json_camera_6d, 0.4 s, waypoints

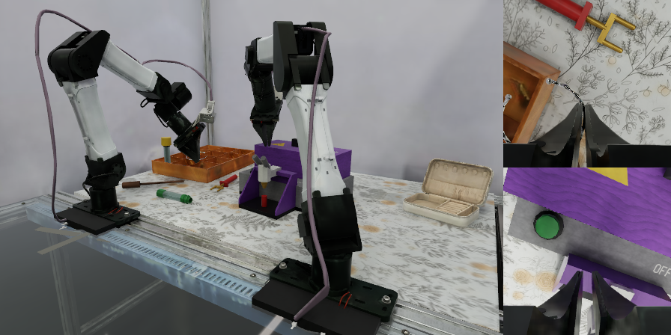R 45 -78 974, 17 71 68, 95 7 -31, 8. L -173 -33 1088, 66 70 27, -8 42 -90, 4. Camera 350, -1 -97 -26
{"right": {"position": [0.045, -0.078, 0.974], "rotation": [0.268, -0.698, 0.665, 0.949, 0.070, -0.309], "gripper": 0.008}, "left": {"position": [-0.173, -0.033, 1.088], "rotation": [0.750, -0.572, -0.331, -0.078, 0.421, -0.904], "gripper": 0.004}}

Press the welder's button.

{"right": {"position": [0.013, -0.046, 1.011], "rotation": [0.175, -0.702, 0.690, 0.979, 0.051, -0.196], "gripper": 0.007}, "left": {"position": [-0.165, -0.002, 1.033], "rotation": [0.719, -0.577, -0.386, -0.131, 0.434, -0.892], "gripper": 0.000}}
